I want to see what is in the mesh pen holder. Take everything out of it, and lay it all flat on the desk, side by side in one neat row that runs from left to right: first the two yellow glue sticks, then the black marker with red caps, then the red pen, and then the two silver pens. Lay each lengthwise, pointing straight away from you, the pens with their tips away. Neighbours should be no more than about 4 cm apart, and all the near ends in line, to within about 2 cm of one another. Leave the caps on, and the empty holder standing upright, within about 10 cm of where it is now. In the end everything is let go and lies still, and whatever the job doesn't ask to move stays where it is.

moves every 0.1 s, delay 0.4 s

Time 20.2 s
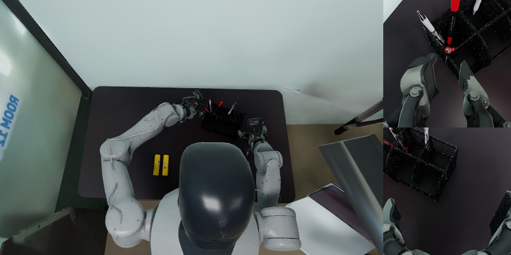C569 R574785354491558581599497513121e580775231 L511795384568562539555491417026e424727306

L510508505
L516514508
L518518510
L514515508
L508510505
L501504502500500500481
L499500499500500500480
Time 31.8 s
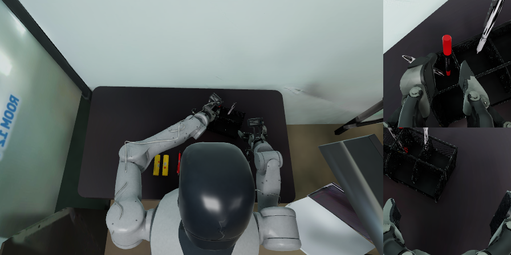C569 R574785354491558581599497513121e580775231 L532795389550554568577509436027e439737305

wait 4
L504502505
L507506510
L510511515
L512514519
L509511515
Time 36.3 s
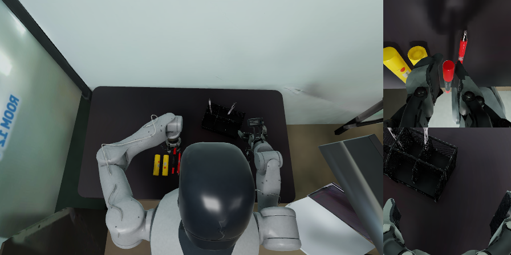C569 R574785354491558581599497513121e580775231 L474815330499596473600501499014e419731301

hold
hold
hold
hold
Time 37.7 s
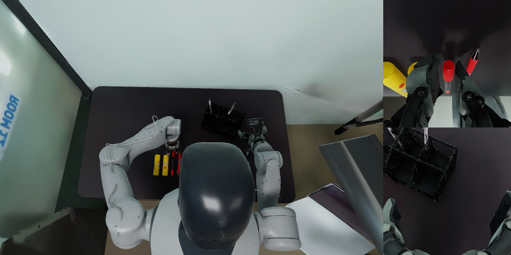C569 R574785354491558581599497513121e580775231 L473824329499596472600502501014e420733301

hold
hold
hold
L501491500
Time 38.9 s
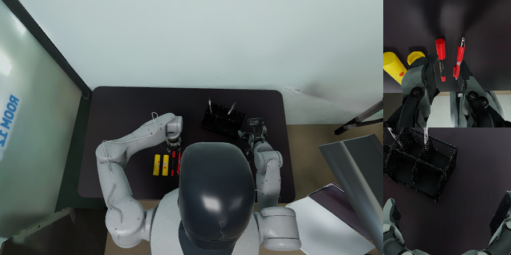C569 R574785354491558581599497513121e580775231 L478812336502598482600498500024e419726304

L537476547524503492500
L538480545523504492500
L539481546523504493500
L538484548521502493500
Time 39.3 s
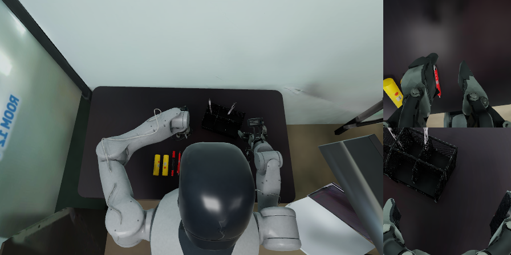C569 R574785354491558581599497513121e580775231 L493800357512598517599489494024e422724306

L539486549519502493500e531518501
L533493544515502495500e534516501
L528499537510501496500
L517503525505500498500
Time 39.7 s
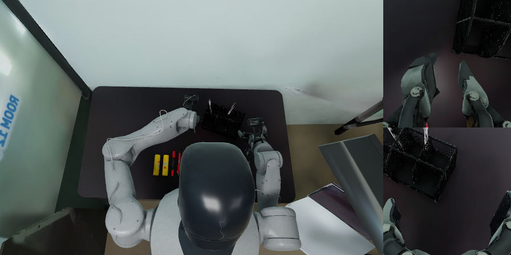C569 R574785354491558581599497513121e580775231 L509793377524585547597482483024e429728307

L510505516
L504503508
L501499504
L499498502
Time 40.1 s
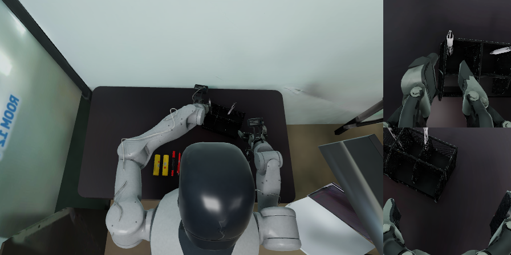C569 R574785354491558581599497513121e580775231 L521792392531574560595479477024e441732307

L500498501
L500498501
L500498501
L500498501
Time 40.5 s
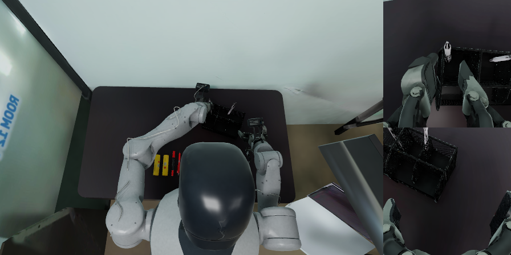C569 R574785354491558581599497513121e580775231 L521794394530574560595479477024e445732308

L500498501
L500498501
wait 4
L502505505
L504511509
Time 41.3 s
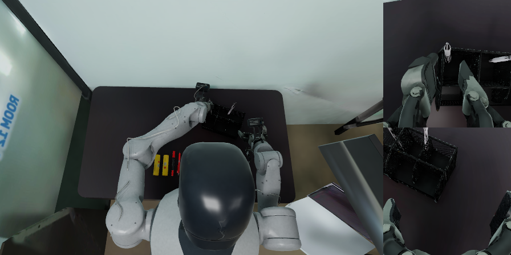C569 R574785354491558581599497513121e580775231 L522793394530574560595479477025e445732308

L506517513
L507521516
L505517513
L502511509
L501504503500499500482
L500500499500499500482
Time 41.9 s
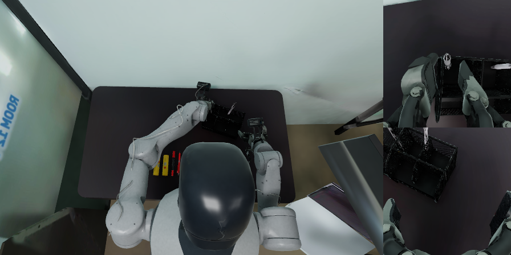C569 R574785354491558581599497513121e580775231 L524799399531574560595479477025e453732307

L500499499500500500489
hold
hold
hold
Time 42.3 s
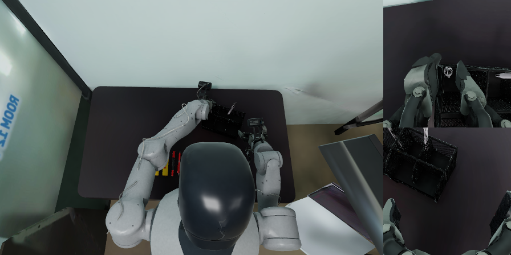C569 R574785354491558581599497513121e580775231 L525801401530574560595479478014e459731307

L499502499500500500504
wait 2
L500492499500500500490
L500482499
L501460501
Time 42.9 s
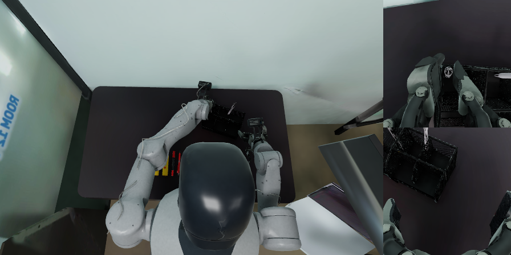C569 R574785354491558581599497513121e580775231 L525801401530574560595479477010e458731307

L501443502
L502438502500500499490
L501444499499500500490
L494460484495500501490
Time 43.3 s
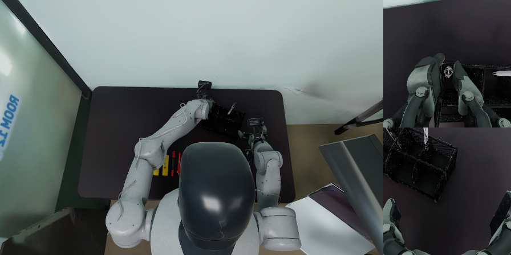C569 R574785354491558581599497513121e580775231 L524796400530574560595480478010e455730308

L487474470492500502490e473493501
L479493455487499504490e469500498
L476506445483499504490
L475517444480499505490
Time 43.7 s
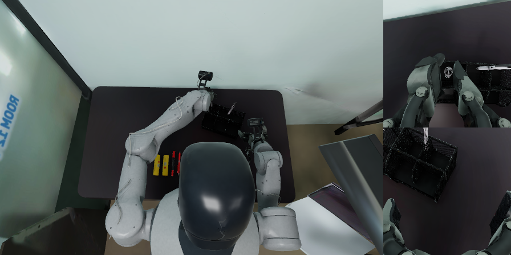C569 R574785354491558581599497513121e580775231 L523773398529577557596480480010e447722311

L475522446479499506490
L476524448479499507490
L476527450478498507490
L476531451477498507490
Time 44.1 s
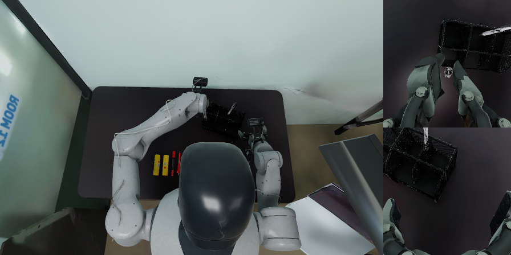C569 R574785354491558581599497513121e580775231 L515773380523588541597482485010e437720311

L477533452477498507490
L477538454478497507490
L477541454479498507490
L479545456480498506490e503510498
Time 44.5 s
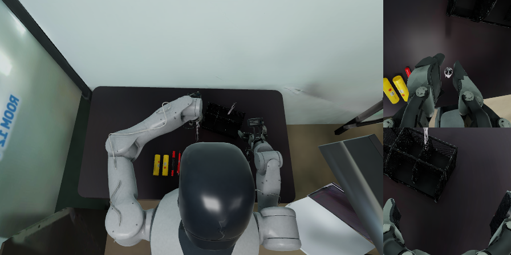C569 R574785354491558581599497513121e580775231 L505782358513599511599488492010e432719311

L481548458481498506490e506512497
L483545467486499505490
L488541473489499503490
L493529483494499502490
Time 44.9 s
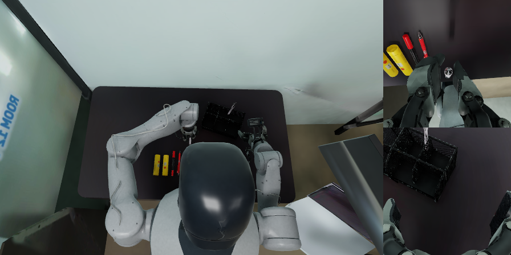C569 R574785354491558581599497513121e580775231 L496796340504598480600496498010e431723309

L496520490e504501501
L499509496e502495503
L497502500
hold
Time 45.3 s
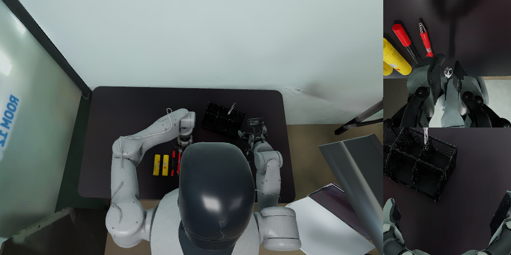C569 R574785354491558581599497513121e580775231 L490813329498593462600502500010e434728308

hold
hold
L501505501500500500504
L501510502
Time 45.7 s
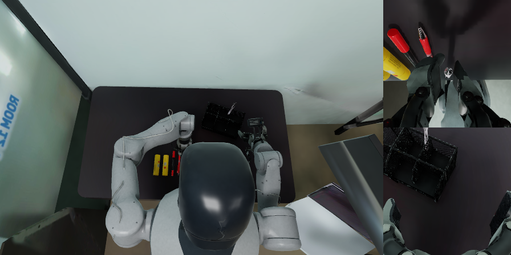C569 R574785354491558581599497513121e580775231 L489816327498592461600502500010e435728308

L501516502
L500520502
L500516500e512501502
L500512500e509497503
L498506501500500501514
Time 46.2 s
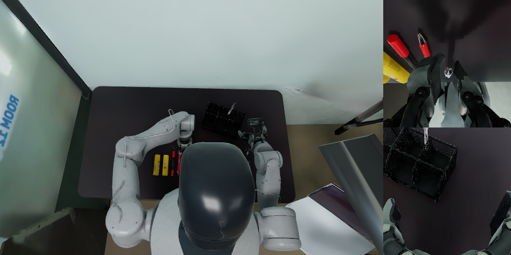C569 R574785354491558581599497513121e580775231 L489819328498592462600502500010e437729308

L498503502500500501510
L499501500500500500506
hold
hold
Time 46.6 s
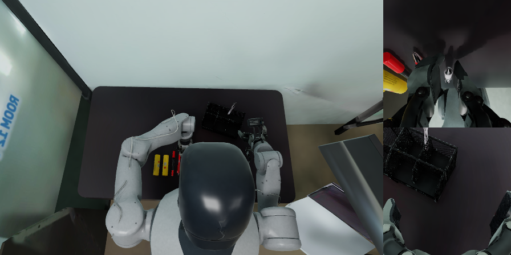C569 R574785354491558581599497513121e580775231 L490824328498592461600502500013e440730308

hold
hold
L500491500
L500483500
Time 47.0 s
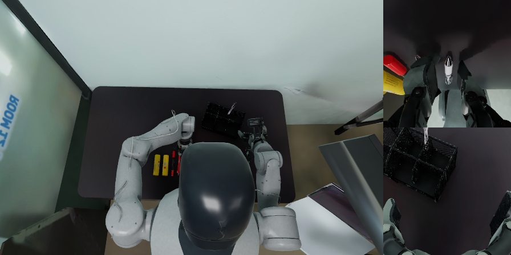C569 R574785354491558581599497513121e580775231 L489825328498592461600502500020e440730308

L508471508505502498505
L515465514509504496505
L526464524517508493500
L532468531523509492500e493479505
L536471531524511491500e494484504
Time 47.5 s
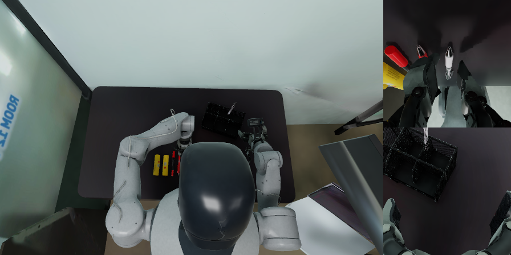C569 R574785354491558581599497513121e580775231 L490819328498593463600502500021e438727309

L534475530525512491500
L533479529526512490500
L533480527526512490500
L533482526526511490500
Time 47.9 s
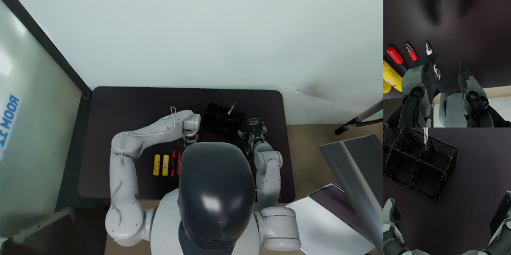C569 R574785354491558581599497513121e580775231 L500808338505599487599493489024e434721311

L533484524525511490500
L532486524525512490500
L532487525526512490500
L532488526525511491500
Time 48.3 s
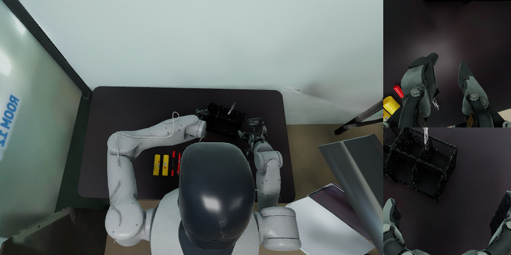C569 R574785354491558581599497513121e580775231 L513800351520595524594488469024e431720310

L533490526524511491500
L536490530523510491500e517522495
L536492532522509492500e524524495
L534494529517507493500
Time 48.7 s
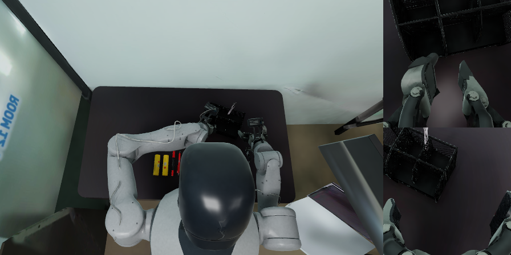C569 R574785354491558581599497513121e580775231 L527794363541575553585490449024e431724309

L529498526513505496500
L520500520507503498500
L513504512
L505503506
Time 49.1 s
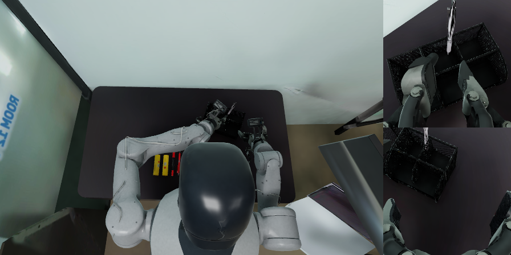C569 R574785354491558581599497513121e580775231 L542790376558548566575499434024e438731307

L502501501
hold
hold
L505504505500500500506
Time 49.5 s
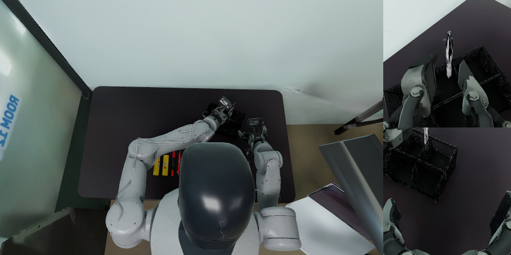C569 R574785354491558581599497513121e580775231 L550790384562540568573503432024e448733307

L510506509500500500506
L515509514
L517511517
L512509514
L507506509
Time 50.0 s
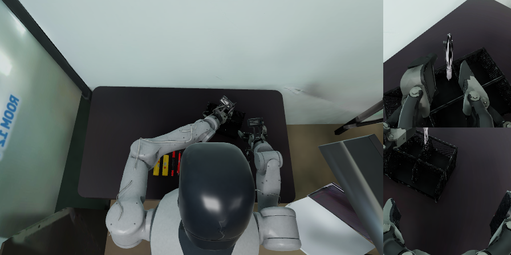C569 R574785354491558581599497513121e580775231 L551791386562540568573503431029e452734306

L502502504500499500476
L499500500500499500476
L499500499500500500486
hold
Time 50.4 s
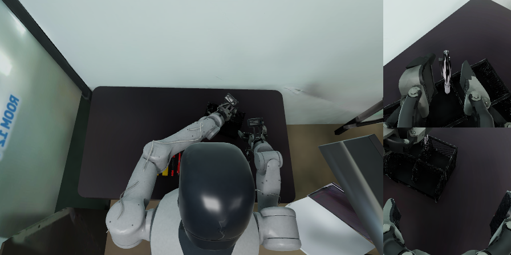C569 R574785354491558581599497513121e580775231 L557794390562540567572503431030e462734305

hold
hold
L500501500500500500504
L500491500500500500490
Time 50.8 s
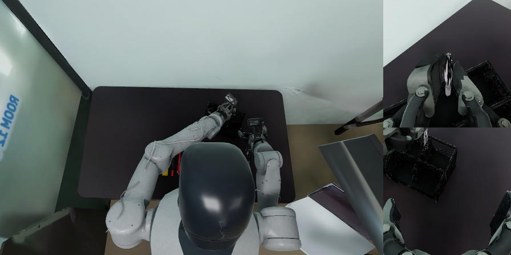C569 R574785354491558581599497513121e580775231 L557794391562539568573503432010e463734304

L500481500
L500462501
L500448501
L495452491503506504491
L488464481504511508491
L476483468505516512491e451481506
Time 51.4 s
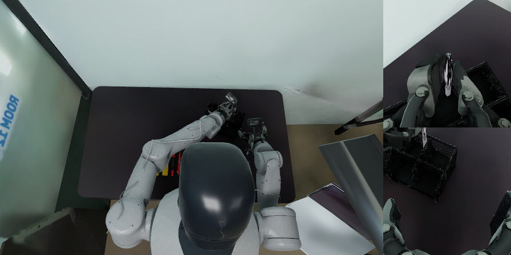C569 R574785354491558581599497513121e580775231 L557790390562540568573503432010e460732306

L470494458506521515491e447482501
L468504455506522517491
L469507459508523518491
L471510462508524519491
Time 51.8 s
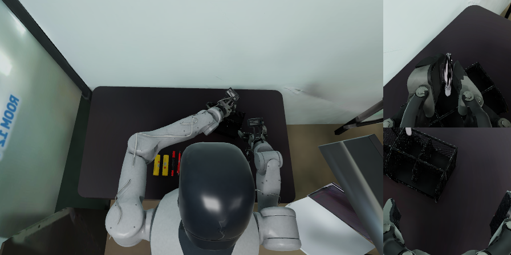C569 R574785354491558581599497513121e580775231 L553774385565543562565511425010e447723311

L471512464507524519491
L473513466508524519491
L474514468508524519491e486484497
L475515468507524519491e490486498
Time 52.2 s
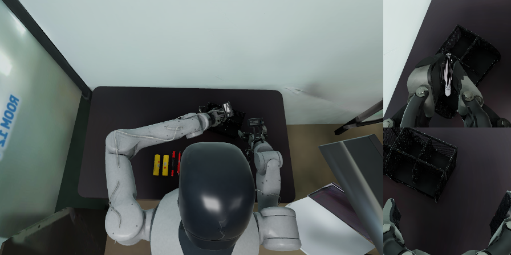C569 R574785354491558581599497513121e580775231 L538777366571557541526533409010e428713311

L475515469507523519491
L476516469508524519491
L477517469508525519491
L476520469507525519491
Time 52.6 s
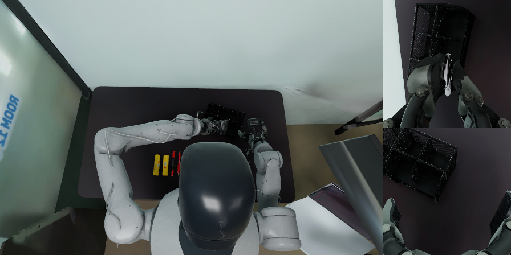C569 R574785354491558581599497513121e580775231 L527782353565573523482544412010e423705310

L477521468507525519491e507492502
L477523468507524519491e510494503
L478524467507524518491
L477527467507524519491
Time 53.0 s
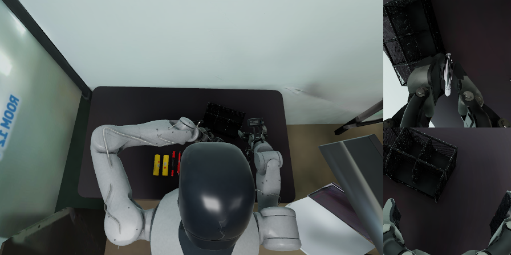C569 R574785354491558581599497513121e580775231 L517789341548587511440542431010e423699311

L476529466507524519491
L476533466506524518491
L475537466506522517491e537498507
L479538470504517513491e538502506
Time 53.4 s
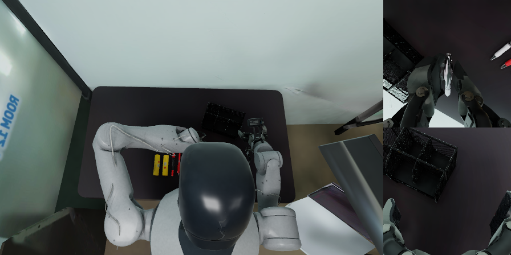C569 R574785354491558581599497513121e580775231 L509797330528596508414529457010e428697312

L481535475503515511491
L487526486502508507491
L493518490500503503491
L497509497e509500500
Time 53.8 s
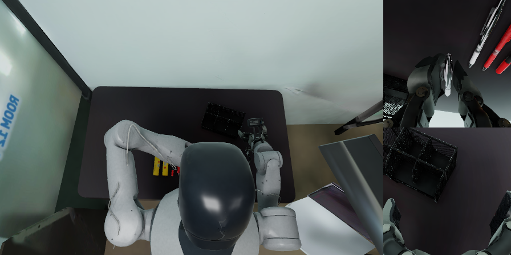C569 R574785354491558581599497513121e580775231 L501810317508599511401509489010e439697314

L499503498e508496500
hold
hold
hold
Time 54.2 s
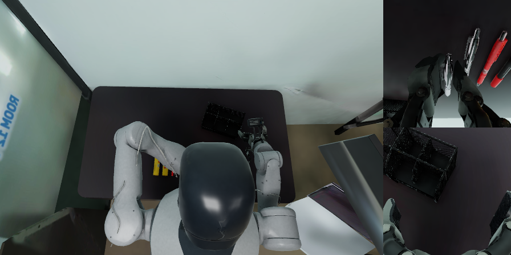C569 R574785354491558581599497513121e580775231 L497820312501599513400501499010e446700315

hold
L500506500501500500505
L500513500
L499515498
L499512498499499500500
L500507498499499500514e508501500
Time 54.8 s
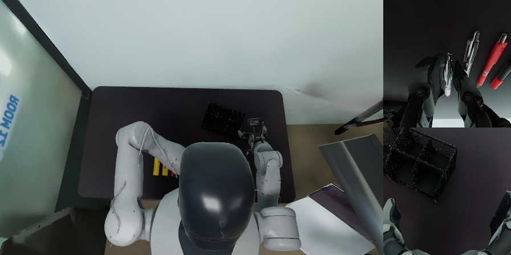C569 R574785354491558581599497513121e580775231 L497820312501599514400501499010e448700315

L500504499500500500510e509497500
L499501501501501500506
hold
hold
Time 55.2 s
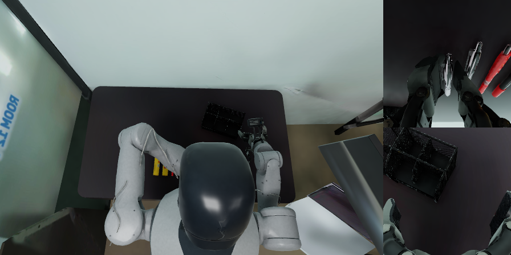C569 R574785354491558581599497513121e580775231 L497825311501599513400501498011e449703315

hold
L500491501
L500481500
L498464507500496500500
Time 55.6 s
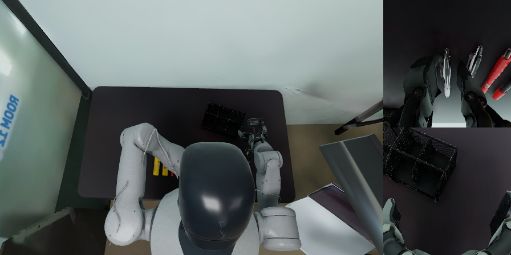C569 R574785354491558581599497513121e580775231 L497826311501599514400501499020e451701315

L496451513501493500500
L490448529503488500500
L484453540503485500500
L482464543503487499500e483464490
L483473540502490499500e491470490
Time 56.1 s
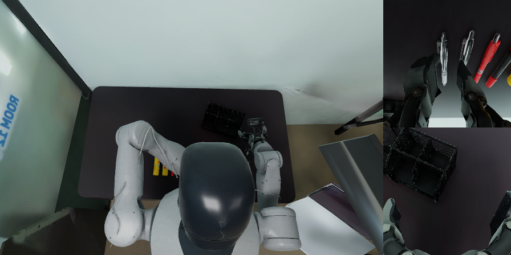C569 R574785354491558581599497513121e580775231 L495816312500599513400500495020e448695314

L485484529501494501500
L491490520501497500500
L496496508
L498499504e504495499
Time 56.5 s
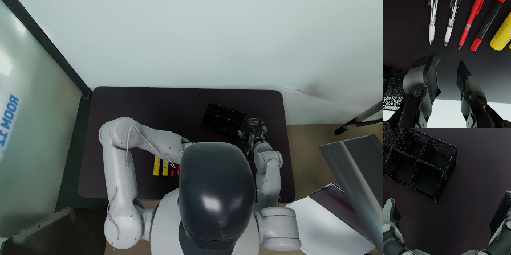C569 R574785354491558581599497513121e580775231 L488798328498599516403501477020e439680311

Le506496499
hold
hold
hold
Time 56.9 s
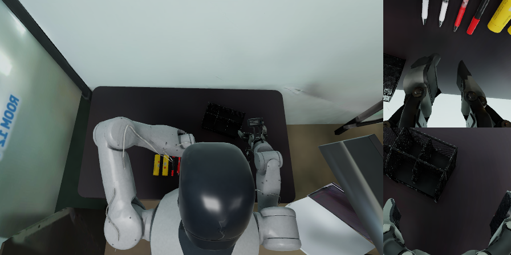C569 R574785354491558581599497513121e580775231 L486795333497599516403502474020e437676310

hold
hold
hold
hold
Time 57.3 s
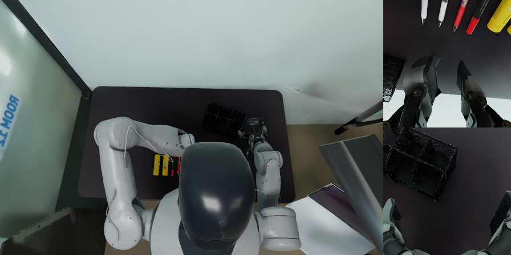C569 R574785354491558581599497513121e580775231 L486796333497599517403501474020e439675310

hold
hold
hold
hold
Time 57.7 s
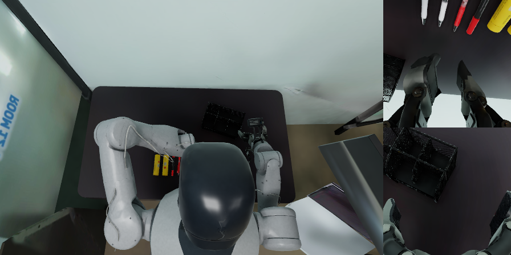C569 R574785354491558581599497513121e580775231 L486796333497599516403501474020e439675310

hold
hold
hold
hold
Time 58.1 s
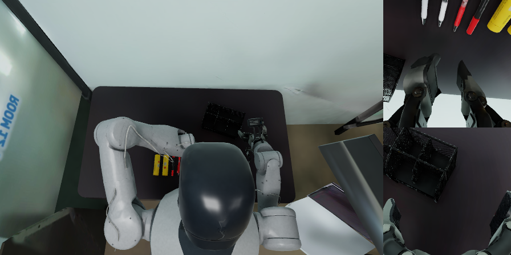C569 R574785354491558581599497513121e580775231 L486796333497599516403501474020e439675310

done
